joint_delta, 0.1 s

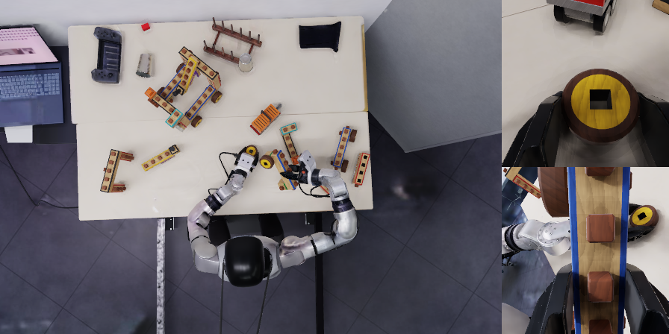R joints -49 -85 31 3 92 54 51, 276 -152 182, 24 85 -46, 61 -51 -61, 31. L joints -47 20 -53 11 -54 26 30, 369 -37 15, 76 -41 -50, -47 -88 0, 51. Camera 240 -24 1505, 5 -1 -100, -9 -100 0

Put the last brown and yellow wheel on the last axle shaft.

R500500500500500500500469 L489513513458478533522459
